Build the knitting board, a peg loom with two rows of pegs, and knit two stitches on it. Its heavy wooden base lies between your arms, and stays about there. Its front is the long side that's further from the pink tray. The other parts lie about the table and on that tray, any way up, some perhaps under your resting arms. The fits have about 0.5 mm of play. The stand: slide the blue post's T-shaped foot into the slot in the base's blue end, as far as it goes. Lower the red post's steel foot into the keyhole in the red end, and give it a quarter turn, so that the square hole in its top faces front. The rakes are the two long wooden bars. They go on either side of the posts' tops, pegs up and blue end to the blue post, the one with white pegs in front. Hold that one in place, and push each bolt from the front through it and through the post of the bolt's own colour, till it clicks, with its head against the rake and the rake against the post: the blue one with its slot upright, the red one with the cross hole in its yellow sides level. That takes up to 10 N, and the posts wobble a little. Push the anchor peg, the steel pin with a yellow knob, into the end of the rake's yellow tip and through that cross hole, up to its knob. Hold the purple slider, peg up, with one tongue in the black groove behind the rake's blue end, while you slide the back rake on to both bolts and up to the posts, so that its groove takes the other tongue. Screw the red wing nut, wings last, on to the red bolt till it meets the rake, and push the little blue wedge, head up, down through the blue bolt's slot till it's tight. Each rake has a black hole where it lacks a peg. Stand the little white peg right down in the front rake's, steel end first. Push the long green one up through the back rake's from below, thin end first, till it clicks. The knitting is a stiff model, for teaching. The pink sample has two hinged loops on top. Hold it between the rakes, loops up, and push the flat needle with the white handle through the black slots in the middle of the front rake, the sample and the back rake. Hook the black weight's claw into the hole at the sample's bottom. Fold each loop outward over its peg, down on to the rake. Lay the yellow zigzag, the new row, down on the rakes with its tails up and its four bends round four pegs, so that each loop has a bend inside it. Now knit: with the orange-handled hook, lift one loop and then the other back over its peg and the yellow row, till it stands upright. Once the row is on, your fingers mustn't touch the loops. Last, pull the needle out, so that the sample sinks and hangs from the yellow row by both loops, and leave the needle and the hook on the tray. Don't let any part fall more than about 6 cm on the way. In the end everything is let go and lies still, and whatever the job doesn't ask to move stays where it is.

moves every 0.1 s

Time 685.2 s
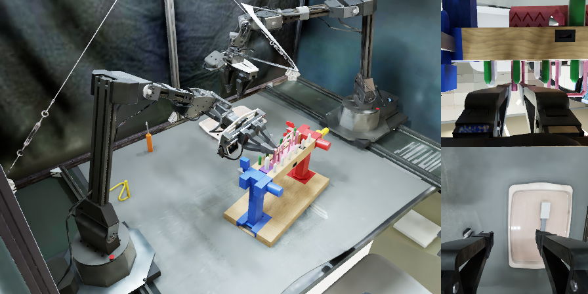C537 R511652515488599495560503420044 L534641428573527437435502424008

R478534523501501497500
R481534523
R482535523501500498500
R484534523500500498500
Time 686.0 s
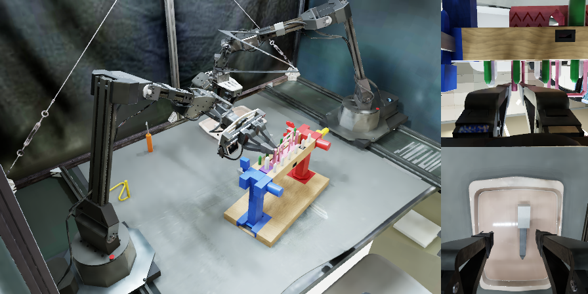C537 R503673528494600496560501420044 L534641428573527437435502424008

R493516510
R495515507
R496513506
R498511505
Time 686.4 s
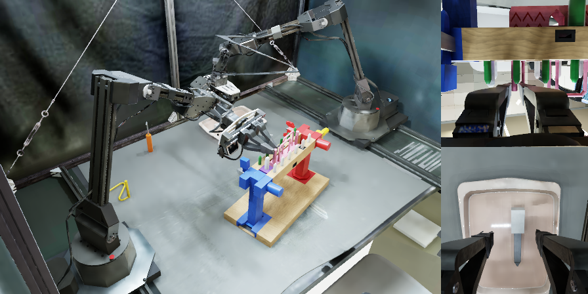C537 R501677529493600496560502420044 L534641428573527437435502424008

R500512506500500498500
R500513506
R500514506
R500510505
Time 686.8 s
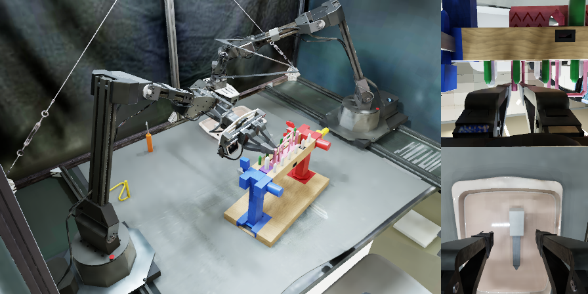C537 R501680530494600496560501420044 L534641428573527437435502424008

R500507504
R500505504
R500505504
R500504504
R501504504
R501504504
R500504504
R501504504
R501504503
R500504504
R501504504
R501504503
R500504504
R500511502500503499500
R501518500500505499500
